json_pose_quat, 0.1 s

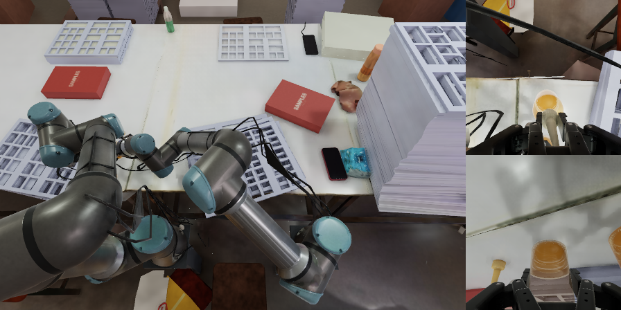R 401 559 55, 31 70 -64, -91 41 0, 59. L 282 572 139, 0 0 -100, 0 100 0, 26. Camera -171 19 984, 51 1 -86, 1 -100 -1
{"right": {"position": [0.401, 0.559, 0.055], "rotation": [0.354, -0.493, 0.761, 0.228], "gripper": 0.059}, "left": {"position": [0.282, 0.572, 0.139], "rotation": [0.000, -0.001, -1.000, -0.001], "gripper": 0.026}}

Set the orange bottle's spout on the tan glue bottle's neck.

{"right": {"rotation": [0.355, -0.493, 0.761, 0.228], "gripper": 0.020}, "left": {"position": [0.282, 0.571, 0.135], "rotation": [0.002, -0.002, -1.000, -0.001], "gripper": 0.000}}
